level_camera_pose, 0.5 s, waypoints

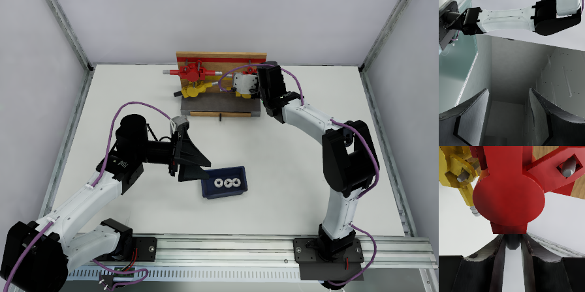R 182 765 694, -2 49 87, 11 -87 49, 17. L -34 663 316, 100 8 -5, 9 -99 14, 54. Camera 938, 0 87 50, 100 0 0
R546691424498549587511413549017 L491666329600508495509401514054

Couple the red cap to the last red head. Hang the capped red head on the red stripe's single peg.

R544696427499526596531408525000
